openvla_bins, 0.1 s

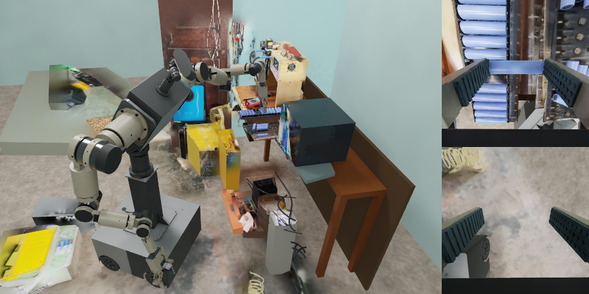R -241 619 1498, 27 86 44, -38 51 -77, 76. L 280 -249 2144, 11 80 59, 19 56 -80, 65. Base. Head 52 58. Camera 1127, 0 -82 -57

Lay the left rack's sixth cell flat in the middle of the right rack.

128 128 128 128 128 128 255 142 137 115 130 133 120 184 128 128 128 128 128
